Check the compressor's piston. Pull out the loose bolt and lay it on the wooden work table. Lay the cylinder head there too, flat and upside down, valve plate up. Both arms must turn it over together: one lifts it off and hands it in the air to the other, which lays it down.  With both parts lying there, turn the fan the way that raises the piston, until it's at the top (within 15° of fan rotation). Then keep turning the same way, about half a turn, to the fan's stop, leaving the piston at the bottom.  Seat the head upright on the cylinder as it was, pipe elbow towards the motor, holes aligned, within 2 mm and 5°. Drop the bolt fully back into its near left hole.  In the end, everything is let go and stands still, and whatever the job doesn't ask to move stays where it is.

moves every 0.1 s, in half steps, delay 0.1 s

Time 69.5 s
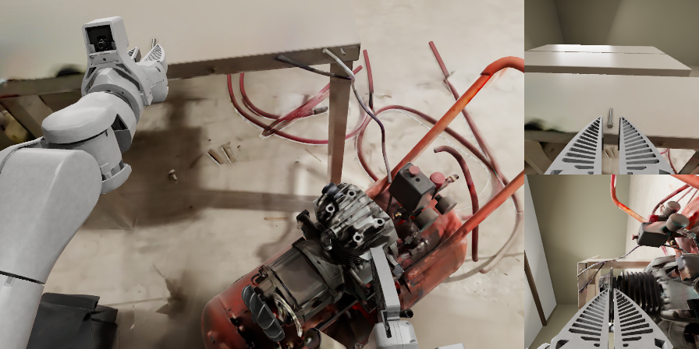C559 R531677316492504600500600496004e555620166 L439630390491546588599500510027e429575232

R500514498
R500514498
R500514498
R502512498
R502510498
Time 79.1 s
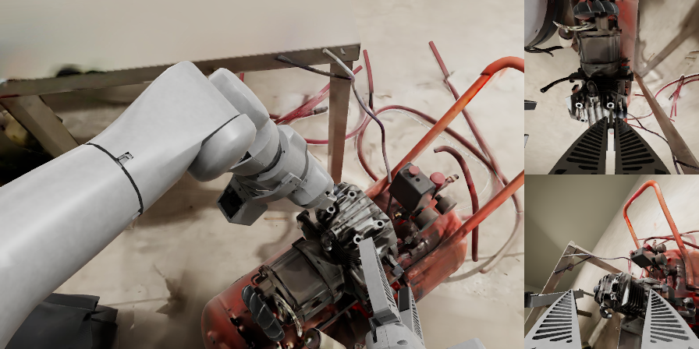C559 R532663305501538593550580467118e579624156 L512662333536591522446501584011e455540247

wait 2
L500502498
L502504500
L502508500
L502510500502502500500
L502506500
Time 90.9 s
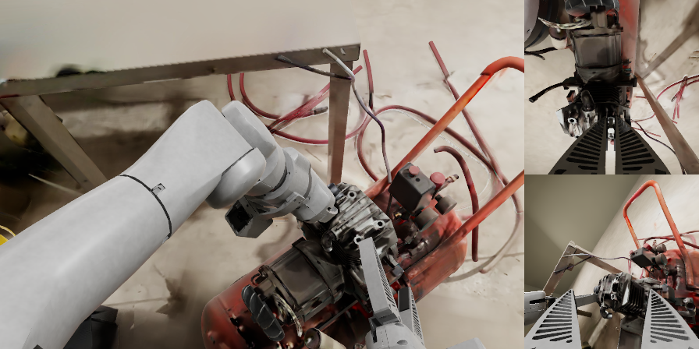C559 R532663305501538593550580467118e579624156 L513672333535591523446500584012e459547247

hold
L500502502
hold
L500504500
L498504500
L498504500
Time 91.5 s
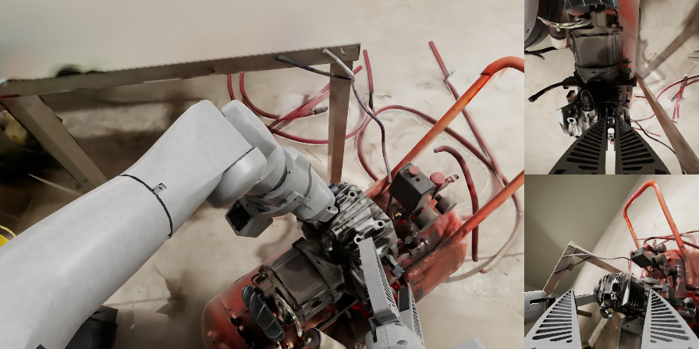C559 R532663305501538593550580467118e579624156 L513672333536591523447500584012e460547247

L498504500
L498506500
L498504500
L498506500
L498506498
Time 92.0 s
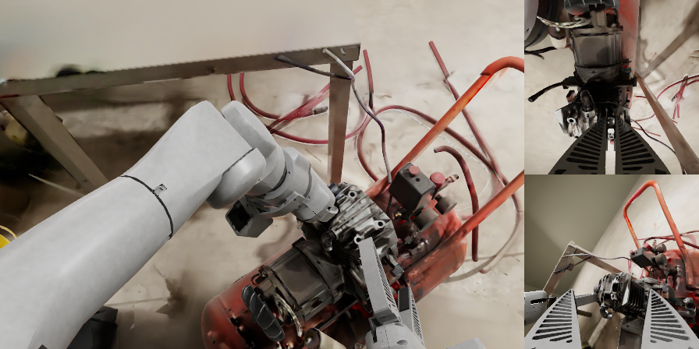C559 R532663305501538593550580467118e579624156 L513673334536590523447500585012e460548247

L498506498
L496506499
L496506499
L496506499
L496506499
L496506499
L496506499
L496506499
L496506499
L495506497
L495506497
L495506497
L495506497
L495506497
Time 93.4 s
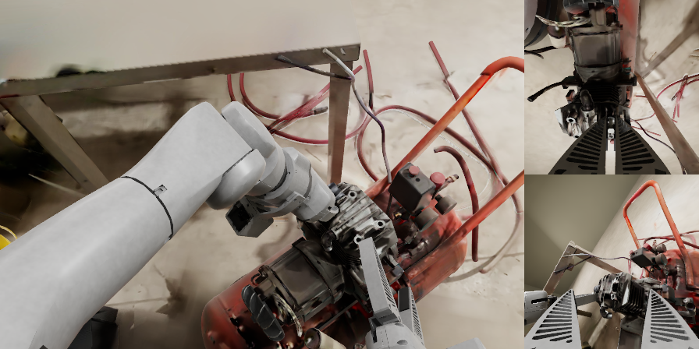C559 R532663305501538593550580467118e579624156 L514673334536590523447500585012e460548247

L495504497
L496504499
L496504499
L496502499
L496502499
L496500499
L496500499
L496498499
L496498499
L494498501
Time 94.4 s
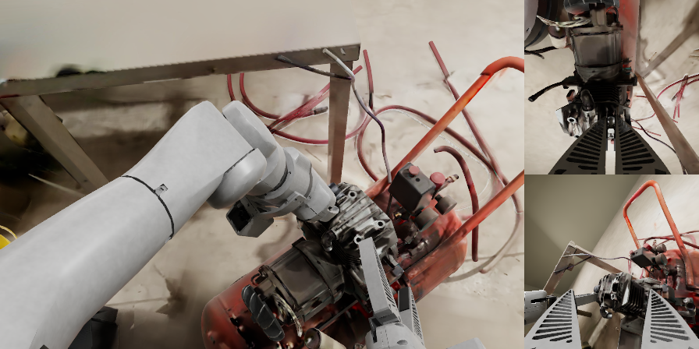C559 R532663305501538593550580467118e579624156 L514673334536590523447500585012e460548247

L496498501
L496500501
L496500501
L496500501
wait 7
L498500500
hold
L498500498
hold
hold
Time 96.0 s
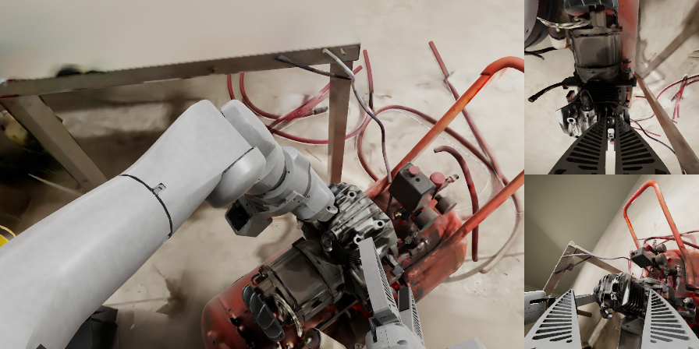C559 R532663305501538593550580467118e579624156 L513672333536591523447500585012e460547247

hold
hold
hold
L498500500500500500514
L500500500500500500506
hold
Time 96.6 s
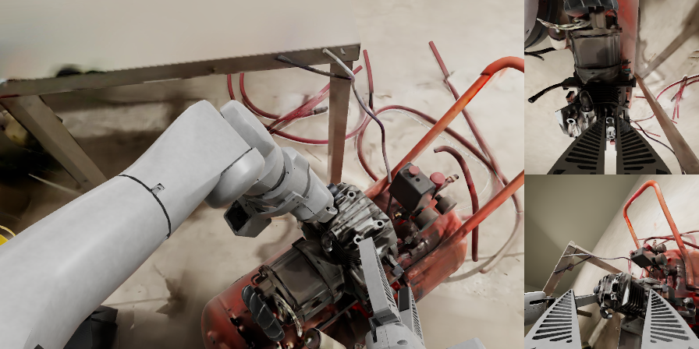C559 R532663305501538593550580467118e579624156 L513673334535591523447500585018e460547247

hold
hold
hold
hold
L502500500500500498483
L502500500500500498483
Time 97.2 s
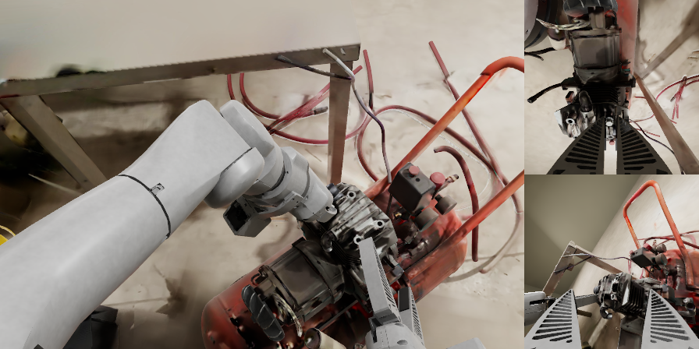C559 R532663305501538593550580467118e579624156 L513673333535591523447500585009e459547247

hold
hold
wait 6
R504496497 L500490500
R507494495 L500482500
R518488486 L498466500
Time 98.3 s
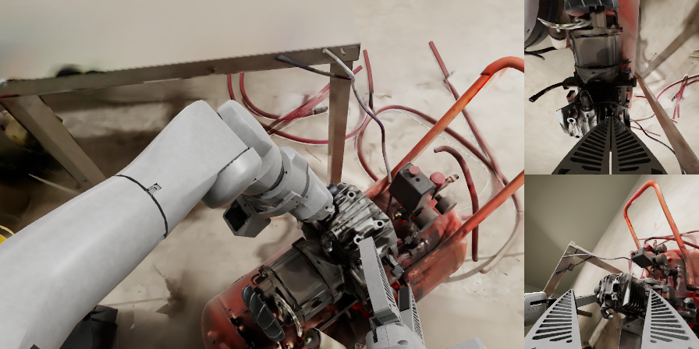C559 R532662305500537593550580468118e581624155 L513671333536590522447500585000e457546247

R526484478 L494454499
R533476473 L474448491500500502540
R538474468 L456448482500500502540
R537476470 L440456475502498502540
R531482473e520498467 L435464472502498502525
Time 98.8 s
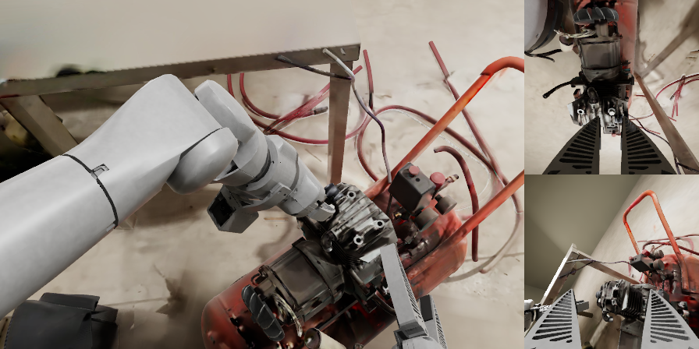C559 R539656299500537593550580468118e587623152 L508661330536590522447500585041e448539246

R526484478e512500469 L437470472500498502515
R516494476 L442472475500498502505
R515494483 L449476478
R516494487 L456480482
R514494489 L463484487
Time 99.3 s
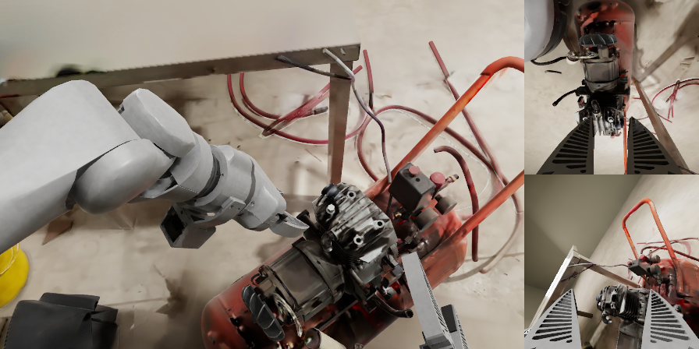C559 R544652295500537593550580468118e592623146 L496654323536590523446500584059e432533240

R511496492 L467488490
R507500495 L476492494
R505502495e491502487 L480494494
R505502495e489504486 L482496491
R496502493 L482496493
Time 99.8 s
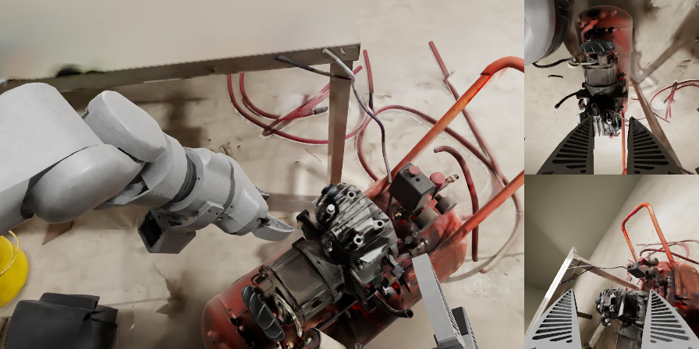C559 R546651293501538593550580467118e593623144 L491651320536590523446500584059e427530237

R499498496 L485498495
R502496498 L485498495
R504498497 L484498493
R504498497 L484498493
L485498495
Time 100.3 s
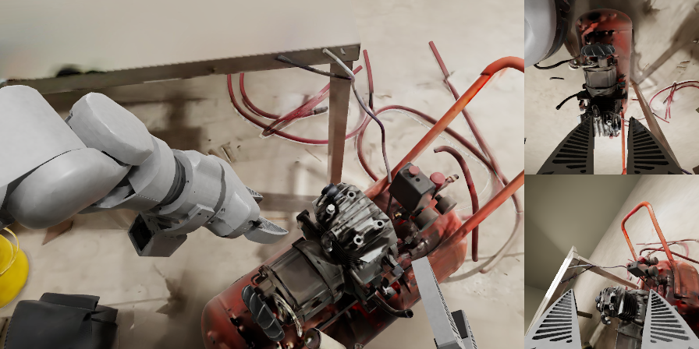C559 R546651293500538593550580467118e593623143 L489650319536590523446500584059e425530235

L489500498
Re491502494 L492502500
Re491502494 L493504497
R495502497 L494504499
L494502499
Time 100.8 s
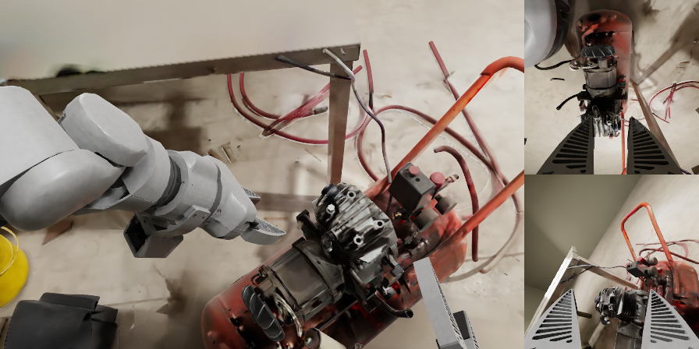C559 R547651293501538593550580467118e592623142 L488650319536590523446500584059e424529235

L494502501
L498502500
hold
hold
hold
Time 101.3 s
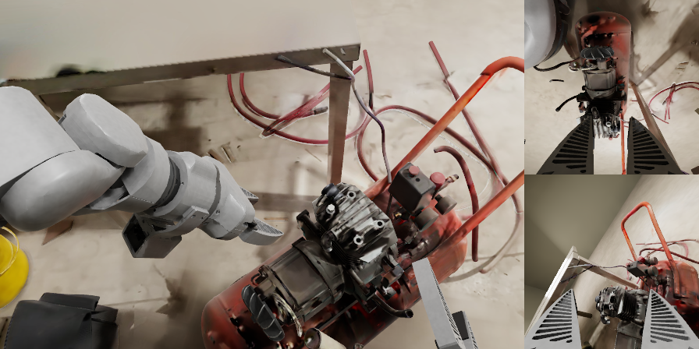C559 R546651293501538593550580467118e592623142 L488650319535591523446499584059e424529235

hold
hold
hold
hold
hold
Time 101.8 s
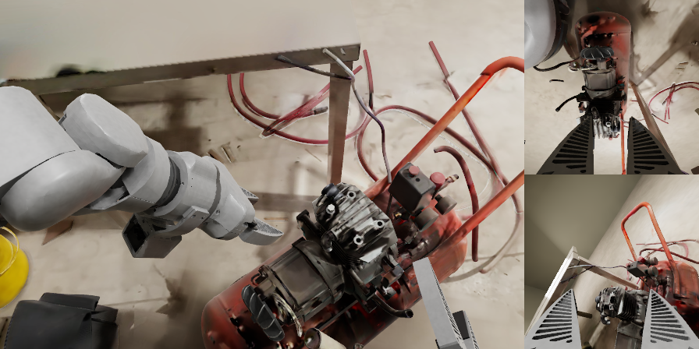C559 R546651293501538593550580467118e592623142 L488650319535591523446499584059e424529235

hold
hold
hold
hold
hold
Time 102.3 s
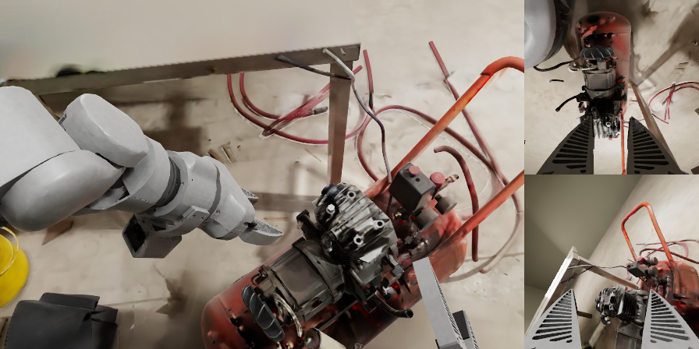C559 R546651293501538593550580467118e592623142 L488650319535591523446499584059e424529235

done
